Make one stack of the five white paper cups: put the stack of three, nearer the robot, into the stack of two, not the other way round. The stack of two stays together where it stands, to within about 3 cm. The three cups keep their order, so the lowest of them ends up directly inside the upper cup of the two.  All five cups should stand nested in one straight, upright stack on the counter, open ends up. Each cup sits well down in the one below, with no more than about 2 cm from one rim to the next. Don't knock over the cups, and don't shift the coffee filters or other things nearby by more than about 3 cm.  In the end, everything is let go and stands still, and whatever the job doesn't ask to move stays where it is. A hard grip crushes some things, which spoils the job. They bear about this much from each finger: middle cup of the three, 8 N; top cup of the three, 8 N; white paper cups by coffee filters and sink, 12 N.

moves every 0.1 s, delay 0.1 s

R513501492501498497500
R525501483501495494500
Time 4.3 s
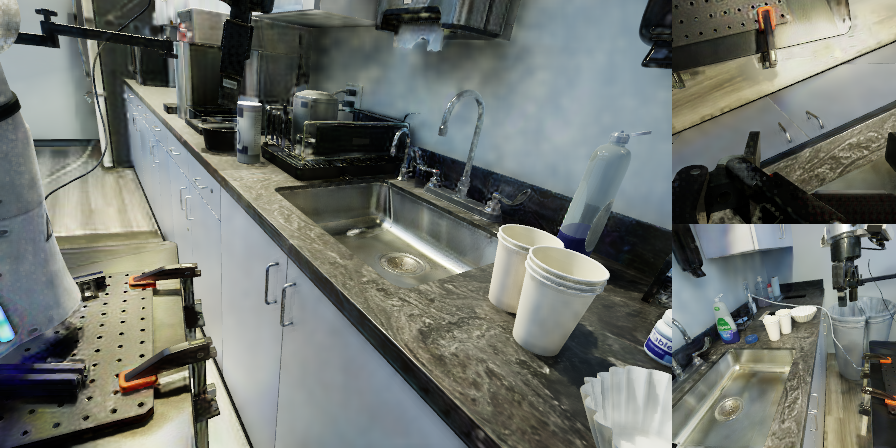C523 R465517385483597517481480596088e371428322

R537502475502493491500
R533502477501494493500
R536503476501494492500
R540504476501493491500
R546504474502492490500
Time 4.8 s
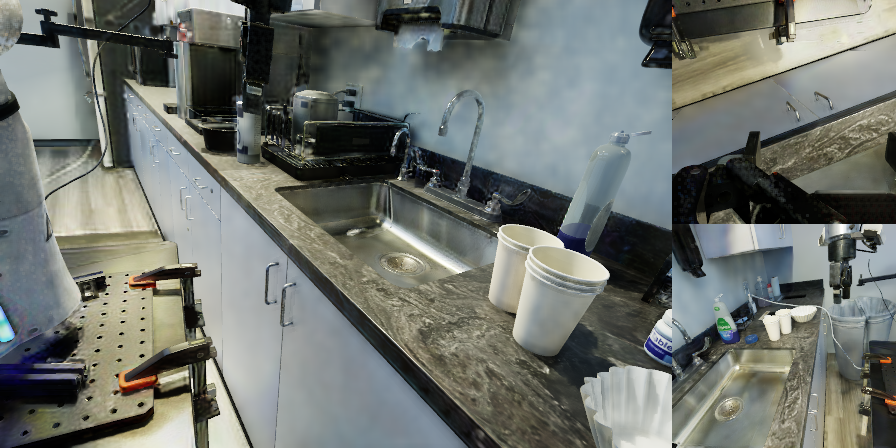C523 R475517379490598518474480594088e373427323

R538503478501494493500
R539504478501494493500
R542504478501494492500
R548505475501493490500
R539504479501494492500
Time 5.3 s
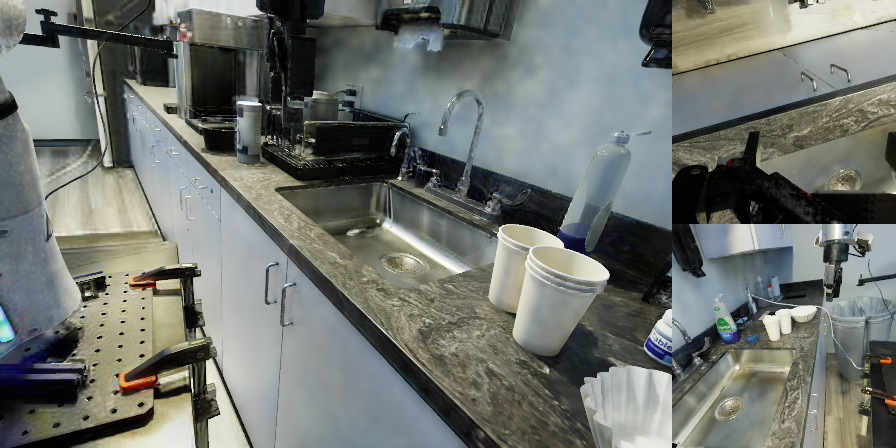C523 R488519372498598521465480592088e378424324

R540506478500495492500
R543507478500495492500
R548508476501494490500
R540506479500495492500
R541508479500495492500
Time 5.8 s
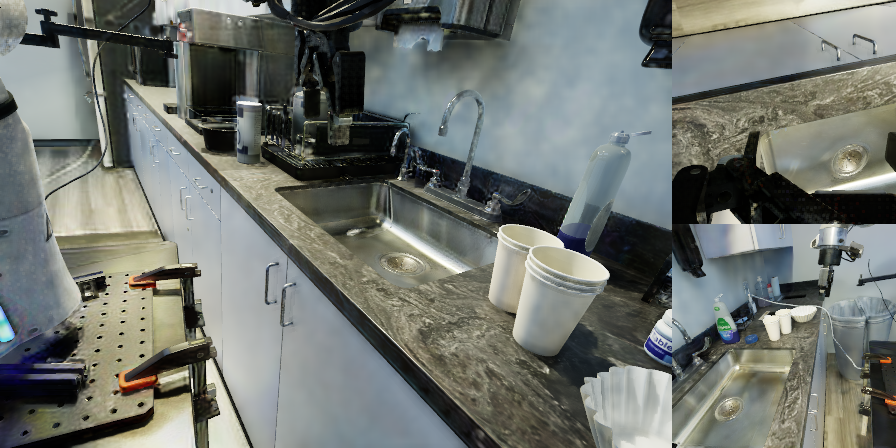C523 R501522365507597523458482589088e385421325

R543508480500495492500
R548510479501494490500
R539508483501495493500
R541510486502496493500
R544510488502496492500
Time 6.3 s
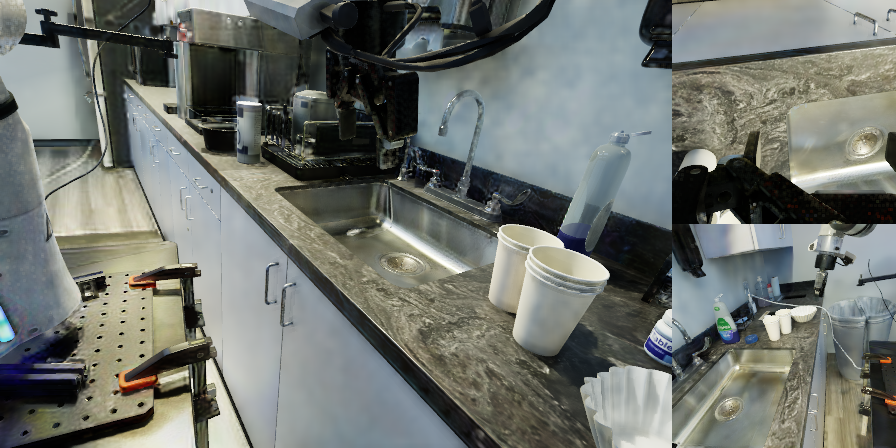C523 R514525358515596525452485587088e395418326

R549511487503496490500
R540510489502496492500
R541512488502496492500
R544513487502497491500
R550514486502497490500
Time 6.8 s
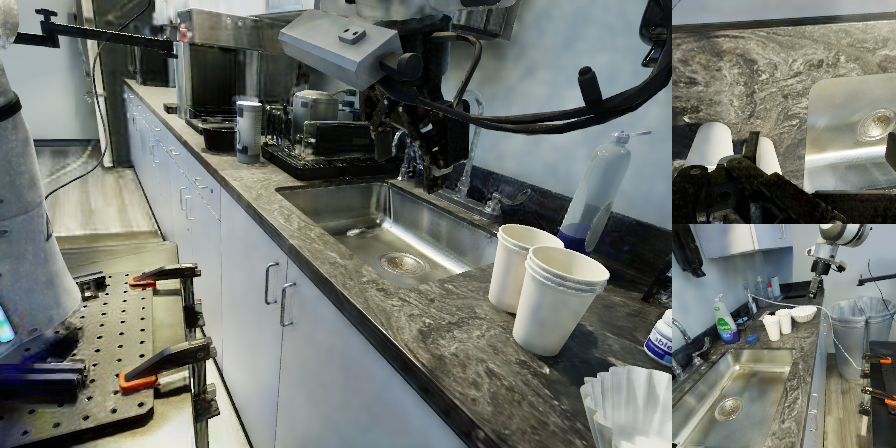C523 R527529354523593529448486584088e407416328

R541512487500497492500
R543513487499497492500
R546514488500498490500
R551516486501498489500
R542514487499498491500
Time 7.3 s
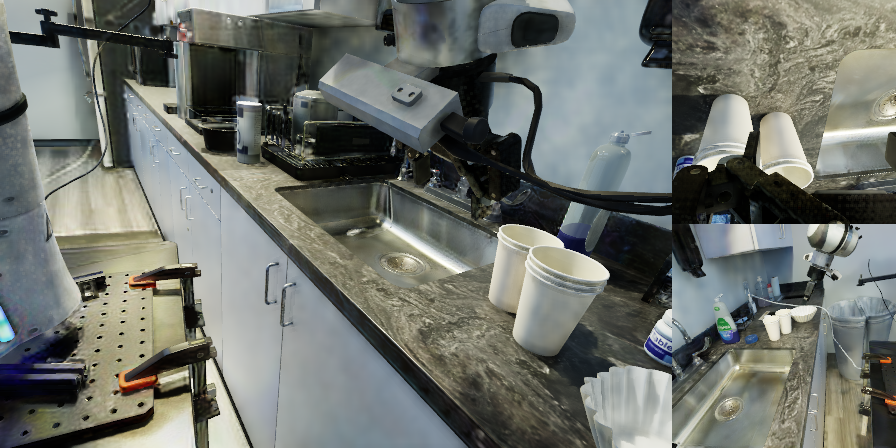C523 R540534350532588534445488583088e420416332

R544516485497498491500
R547517487497499490500
R549518488498499489500
R542516489498498491500
R538516492498498493500
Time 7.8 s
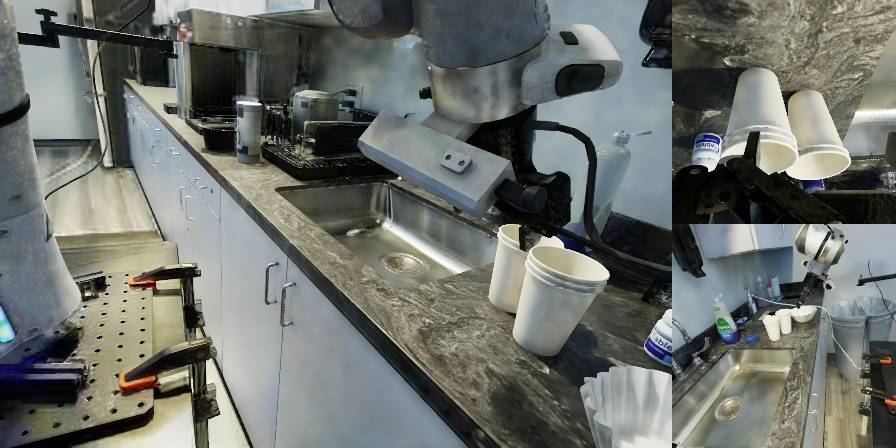C523 R553540347542584535444493583088e435419344

R534514493499498493500
R531512495500498493500
R527510496501498494500
R523508497501499495500
R520506497500499495500
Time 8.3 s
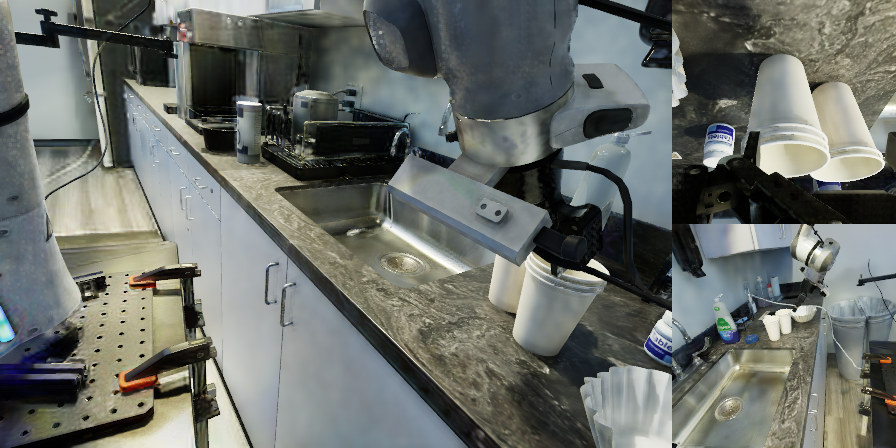C523 R562546345547581535444497583088e445423352

R518504498500499495500
R517503499501499496500
R516503499501498496500
R515503499501498496500
R513502499501499496500
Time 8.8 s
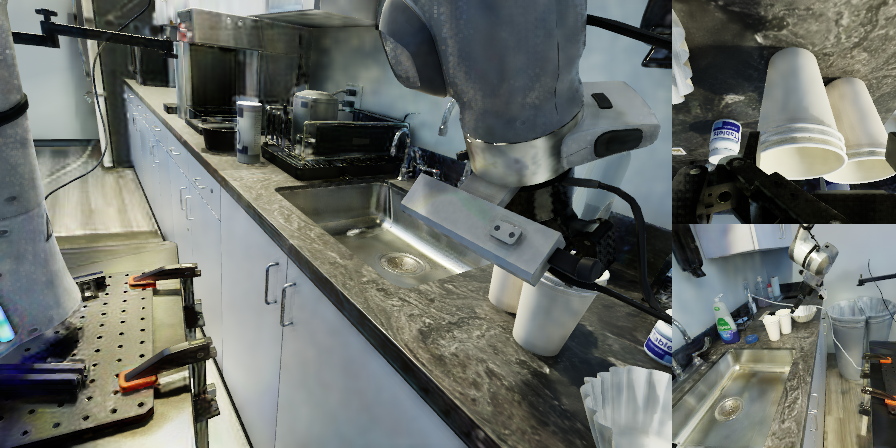C523 R567548345550579535444499583088e450426355

R510500499500499497500
R508499499
R507497500
R506497499
R505497499
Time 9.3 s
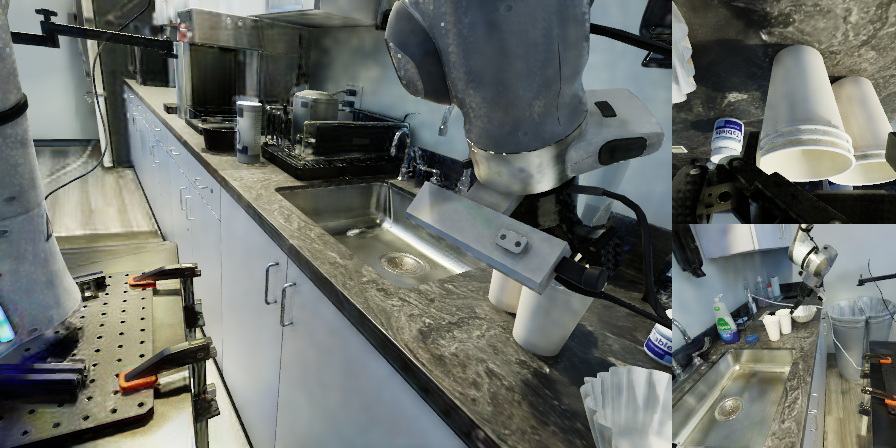C523 R568549345551579535444500583088e451427356

R504498499
R503499500
hold
hold
hold
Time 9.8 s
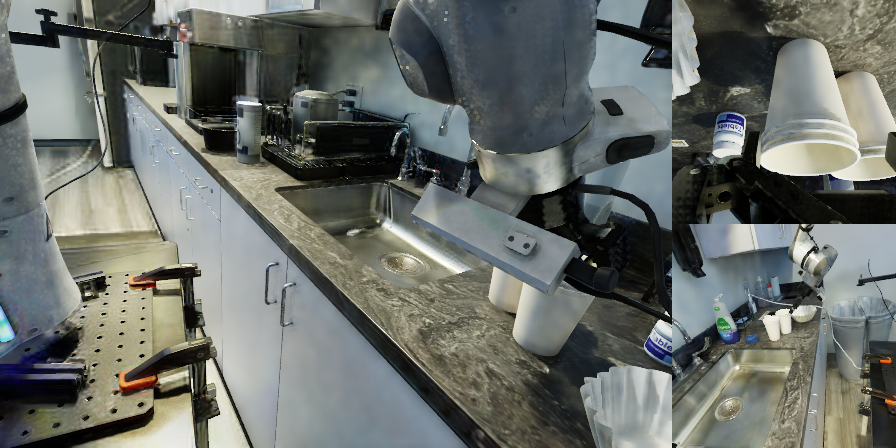C523 R570548344552577536443501582088e452428356

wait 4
R500503497
R501507494
R507516498
R512522503
R513521505
R514522507
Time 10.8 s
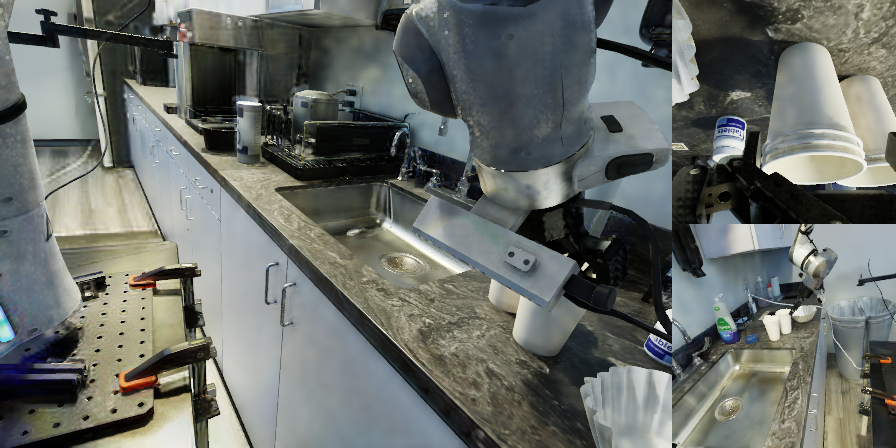C523 R571552344553577536443500582088e455430357

R513520506
R513517505
R511514504
R510511503
R508508502
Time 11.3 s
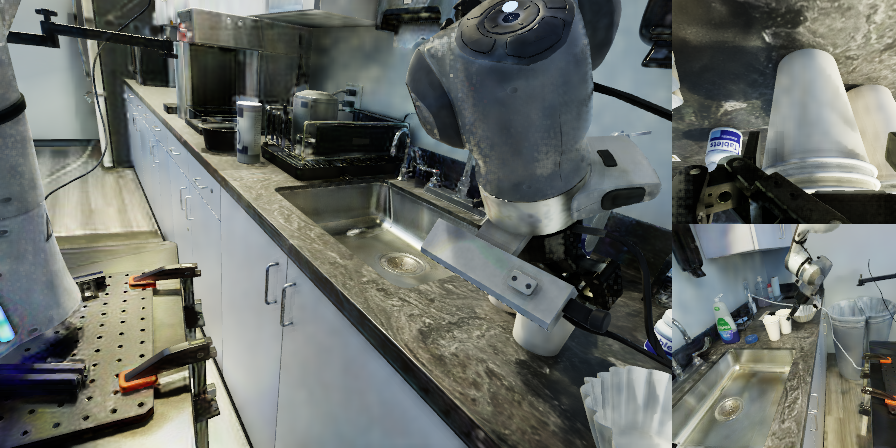C523 R574558347552577536443500582088e460434360

R508507502
R507507502
R507507502
R505506501
R503504500
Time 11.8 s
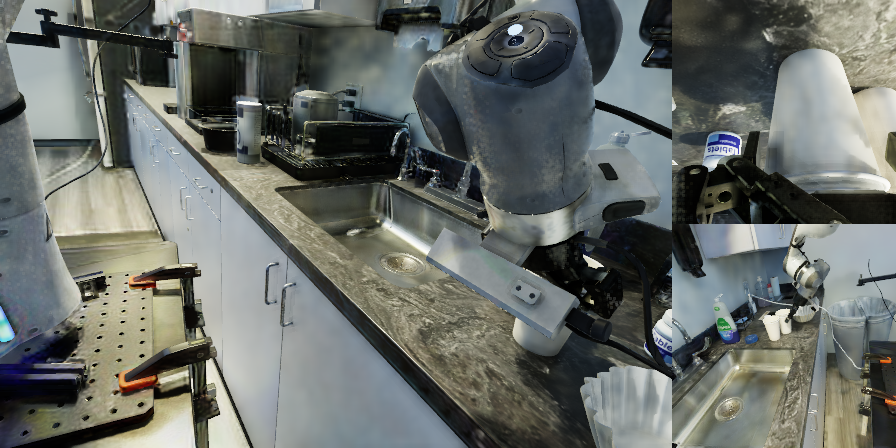C523 R577561348552577536443500582088e463437362

R502501500
hold
hold
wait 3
R500500500500500500495
R499500500500500500495
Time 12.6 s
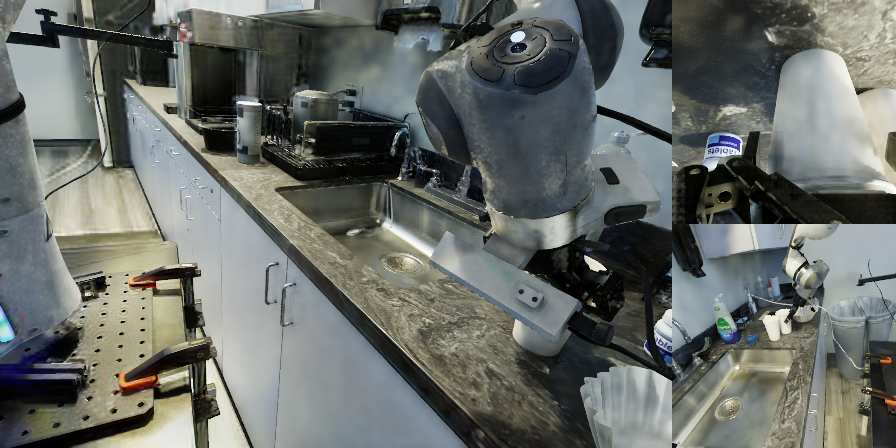C523 R578562348552577536443500582088e464438362

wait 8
R501495499
R503491498
R505477495
R506464492
R504443491
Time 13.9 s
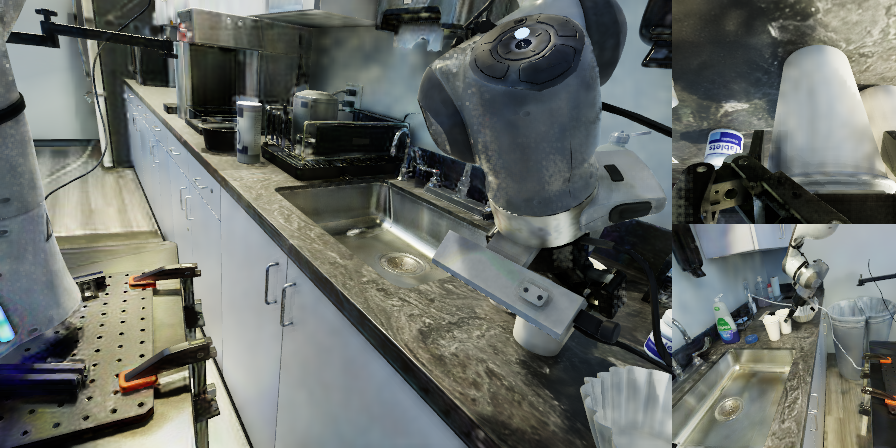C523 R579560348552577536442501582083e463437361

R501427492502501500500
R498416497502502499500
R494412501503502499500
R488425508503502500500
R483439513502502500500
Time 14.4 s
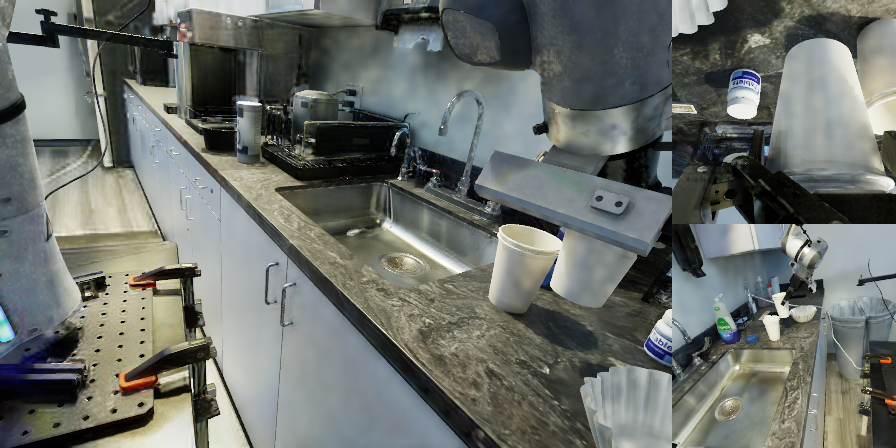C523 R583538345554576537441502581083e454429356

R482462525
R482480536
R485496544501502502500
R489505544500502502500
R492508538500503502500
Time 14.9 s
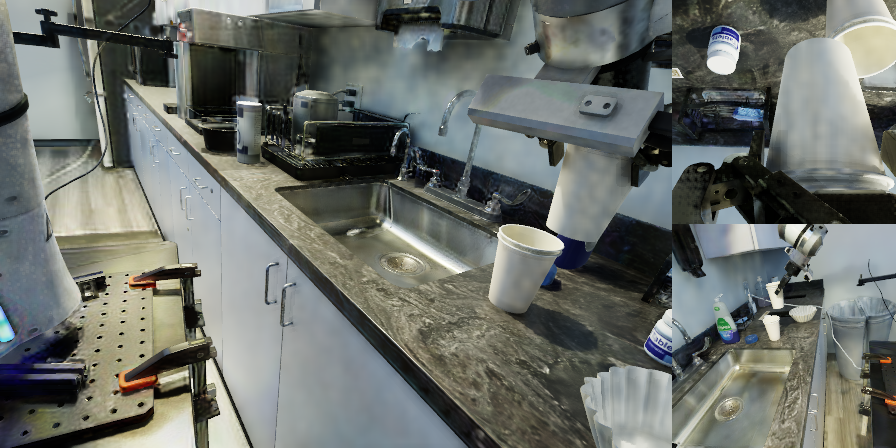C523 R580521356555574539441501581083e443422351

R495507529500503501500
R497507521500504501500
R498508515500504501500
R499509512500504501500
R499509511500503501500
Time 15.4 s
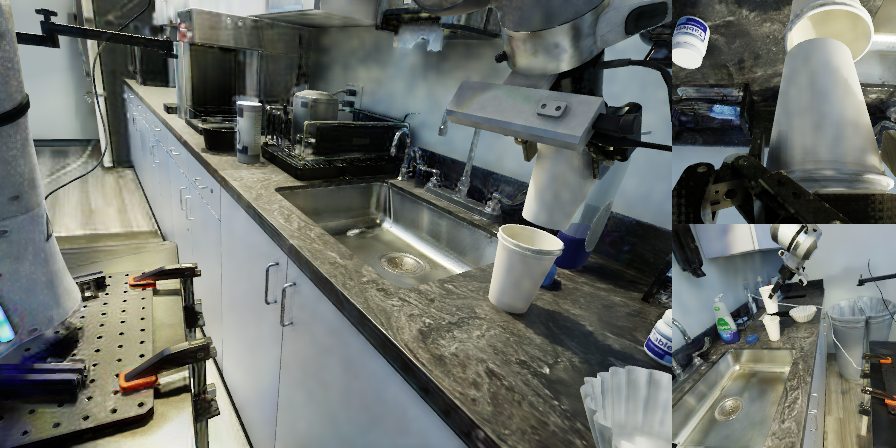C523 R579523366555573540441501580083e442422353

R500509510499503501500
R500509509
R501508509
R501508508
R501506506
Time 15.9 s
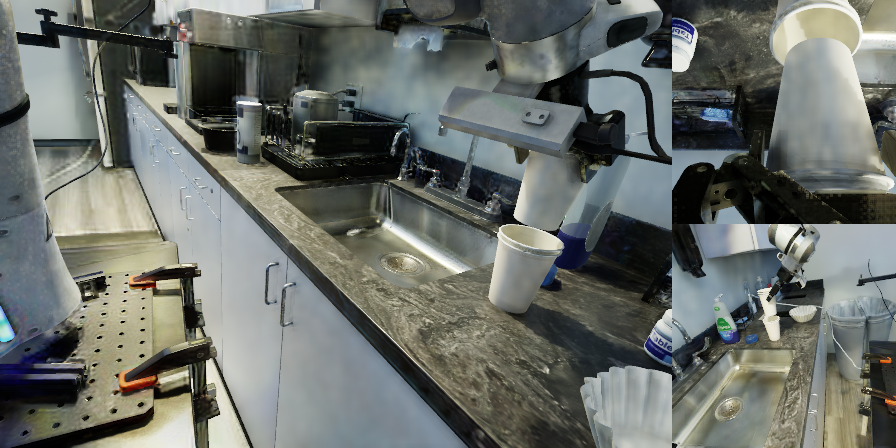C523 R578525370555573540442499581083e443423355

R502505503
R502503501
R502502500
R502502500
R502502500
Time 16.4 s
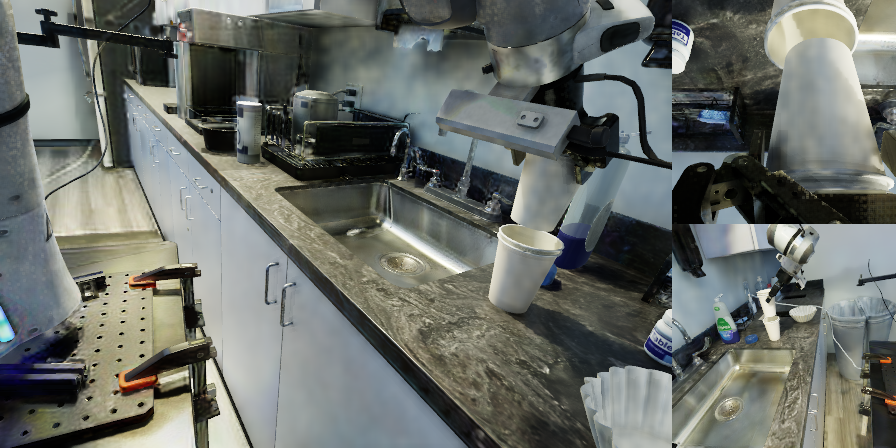C523 R578526371555574540442499581083e443423355

R502502501
R502502501
R502502500
R502500498
R502499498
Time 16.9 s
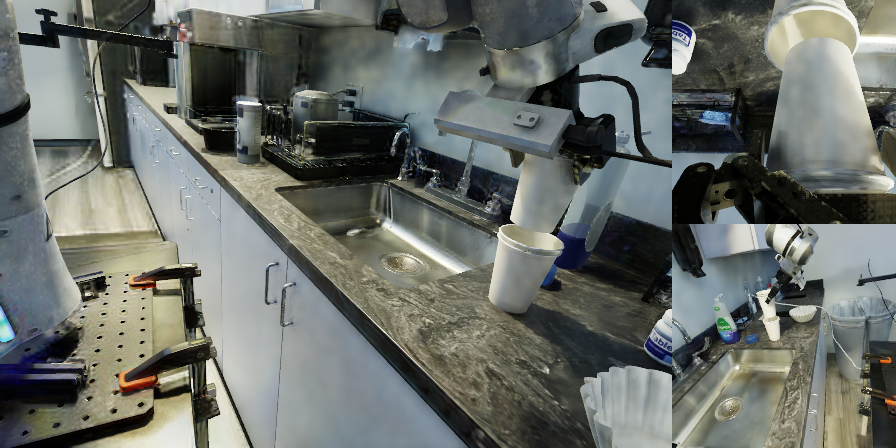C523 R578526372555574538442501582083e444423356

R502498499
hold
hold
hold
hold
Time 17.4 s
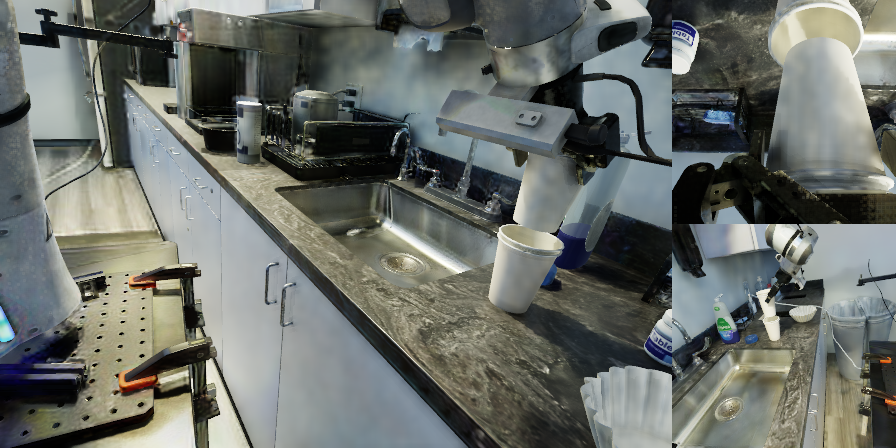C523 R579526371556574538443501582083e444423357

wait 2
R500510500
R501519500
R500533500
R500541500500498498500
R500535500500498498500
R500532499501497498500
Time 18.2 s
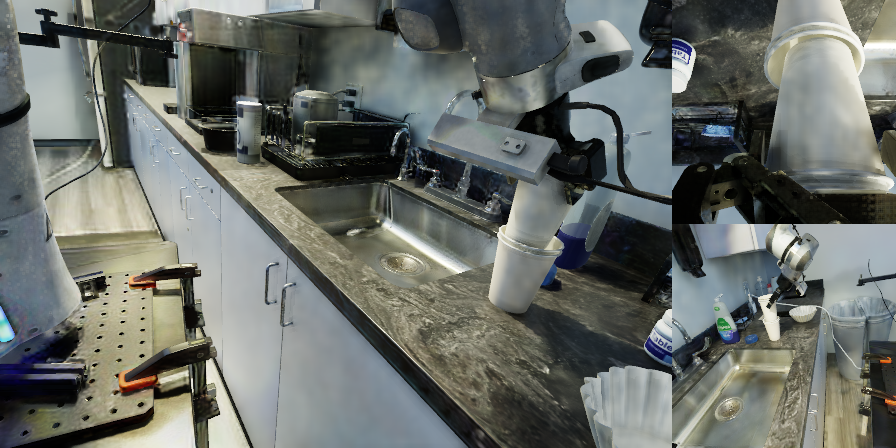C523 R578534371556574537445500583083e447426360

R501526499501497498500
R501522500502497497500
R501515500501497497500
R502513501501497497500
R502511501501497498500
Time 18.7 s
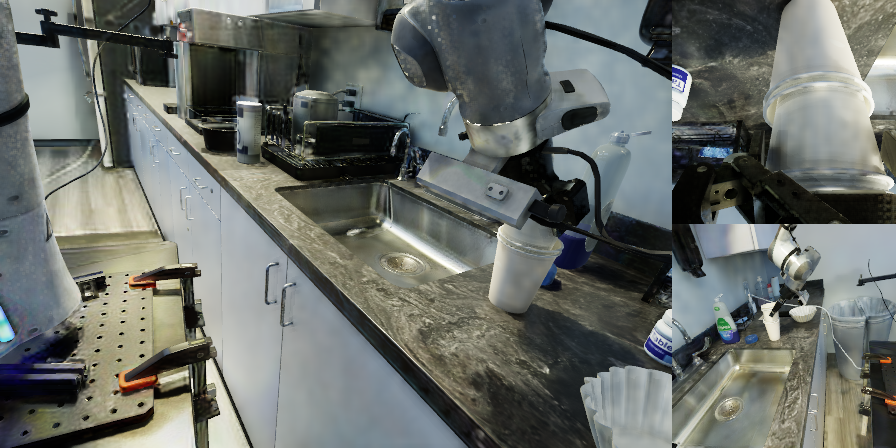C523 R577544370556574537445500583083e452429363

R502510501501498498500
R502510501501498498500
R501509501501498498500
R501509501502497498500
R501509501502497498500
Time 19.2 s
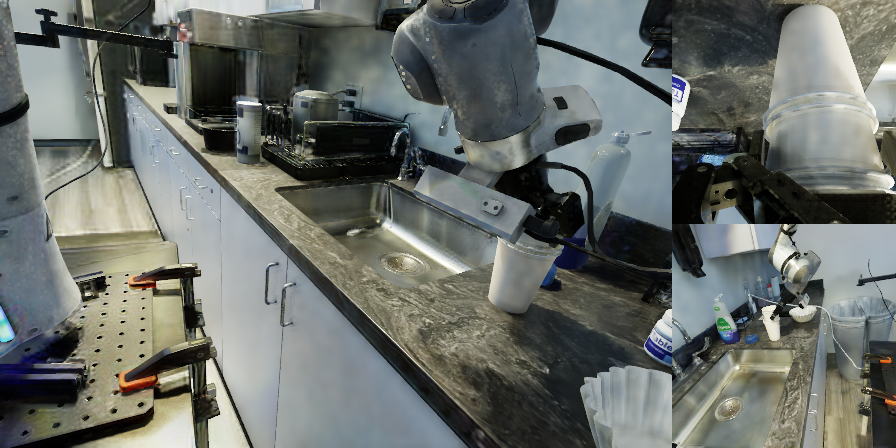C523 R577548370556574537445500583083e454431364

R502507501501498498500
R502504500501498498505
R502502501501498498505
R502500501501498498500
R501500501501498498500
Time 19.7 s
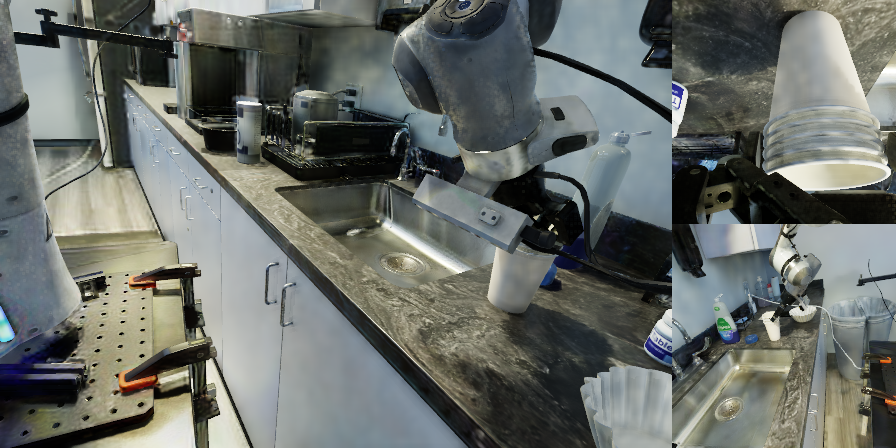C523 R577550370556574537445500583088e455432365

R501500501501498498500
hold
hold
hold
hold
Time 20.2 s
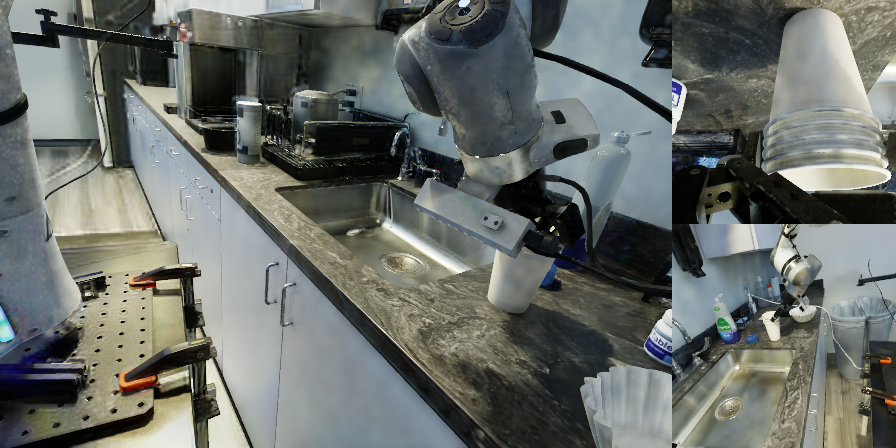C523 R578551370557572539443501582088e456432364

R499498501
R499498501
R499498501
hold
hold
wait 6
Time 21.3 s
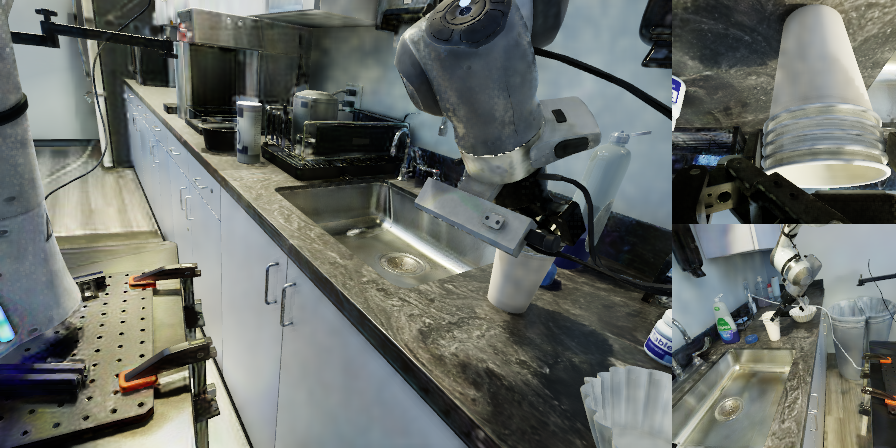C523 R578550371557572539443501582088e455432363

R498501500
R498501500
R498501500
R498501500
R498501500
R498501500
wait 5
R494498494
R488497490
R476488482
R467478475
R462464472
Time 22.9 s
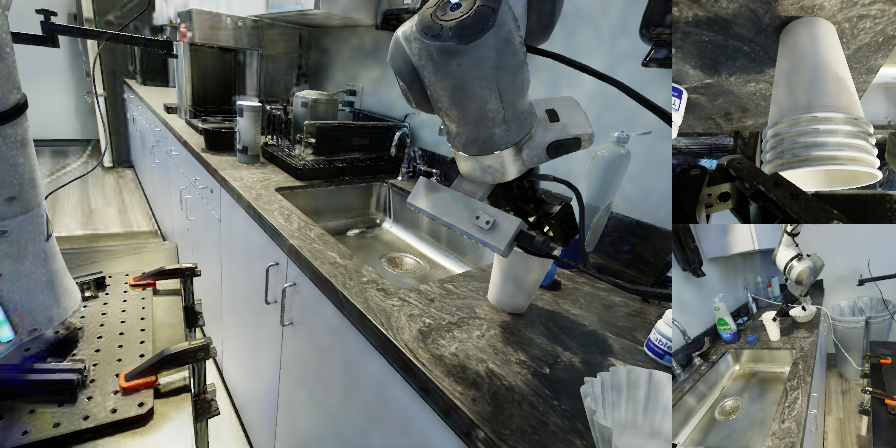C523 R574550368557573539444499583088e453430361

R460454473
R469461482
R478474491
R487488498
R494498499
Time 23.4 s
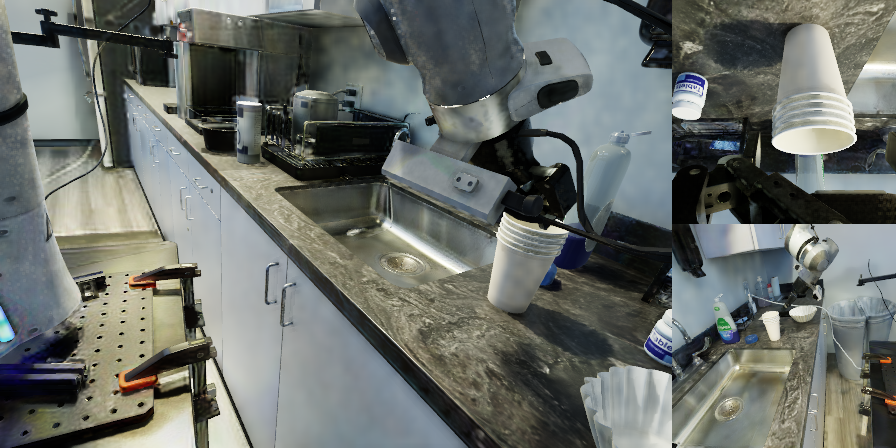C523 R564538361558571539443500582088e441421351

R498502499
R501502498
R502501498
R503501497
R503501497
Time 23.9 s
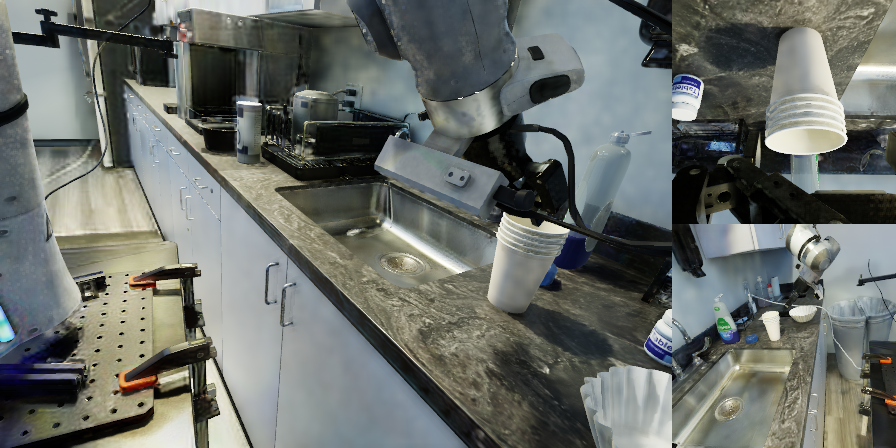C523 R562538361557572540443500582088e439420350

R503501498
R503501499
R503501500
R503501501
R503501500
R503500500
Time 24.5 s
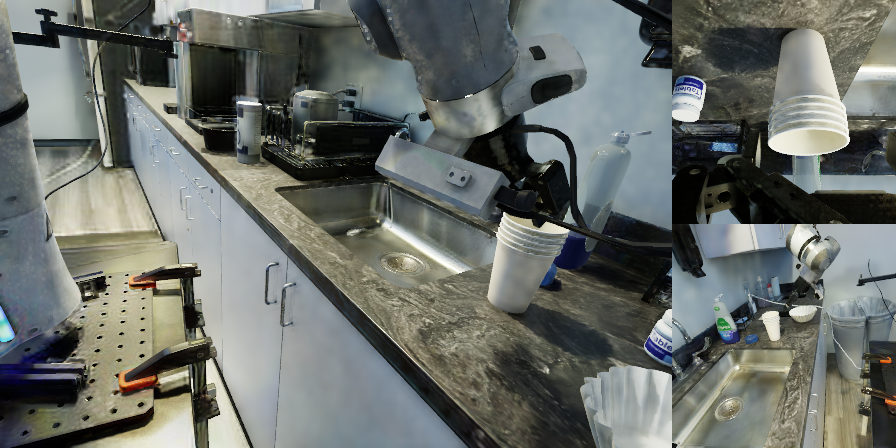C523 R562538361557572539443500582088e439421350

R502500500
hold
hold
hold
hold
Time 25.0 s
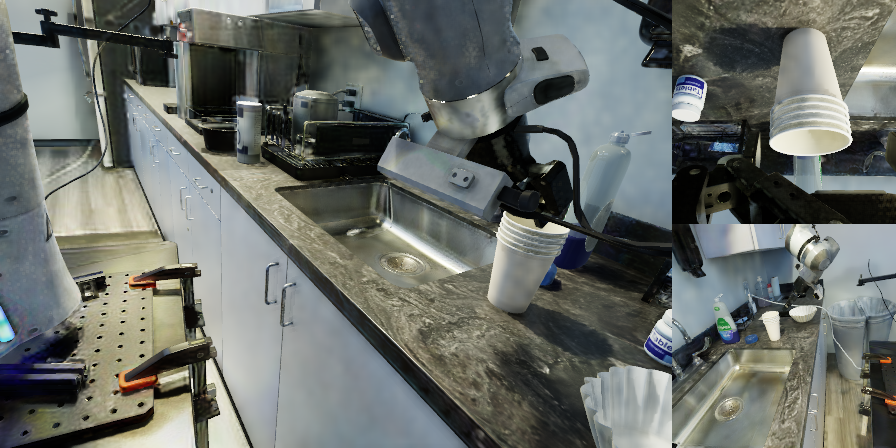C523 R563538361557572539443501582088e440421350

hold
hold
hold
hold
hold
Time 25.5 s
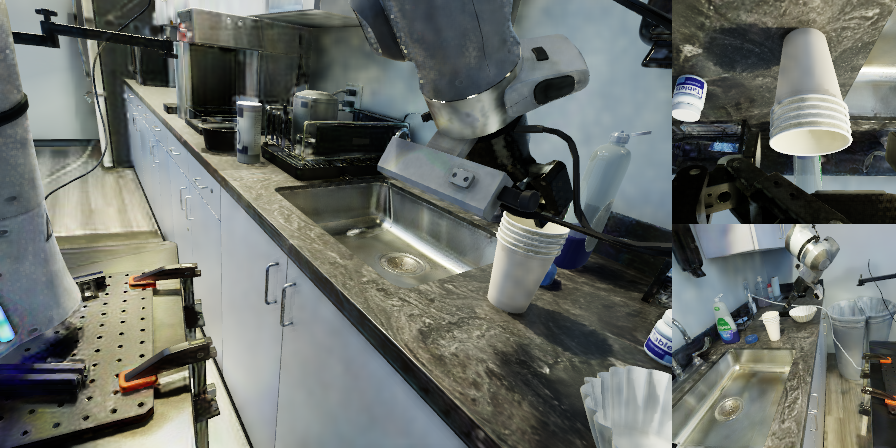C523 R563538361557572539443501582088e440421350

hold
hold
hold
hold
hold
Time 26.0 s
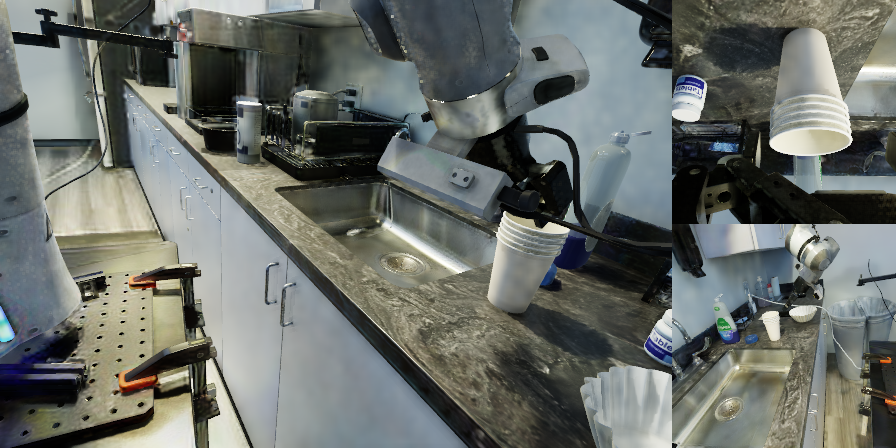C523 R563538361557572539443501582088e440421350

done
